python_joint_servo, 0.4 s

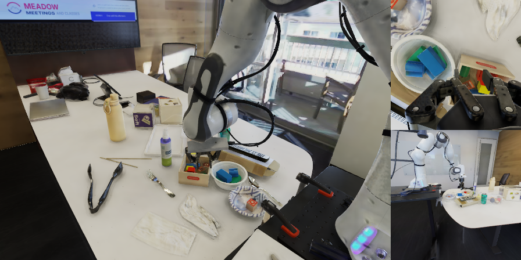R joints 25 41 -17 -126 13 164 35, 533 35 108, 1 -12 -99, 60 80 -9, 47. Camera 12 542 648, 67 -58 -46, -65 -76 2
arm.servo_j([0.442, 0.713, -0.296, -2.190, 0.231, 2.859, 0.609])
arm.gripper.move(0.047)

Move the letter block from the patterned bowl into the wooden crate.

arm.servo_j([0.214, 0.590, -0.133, -2.441, 0.175, 3.011, 0.269])
arm.gripper.move(0.046)
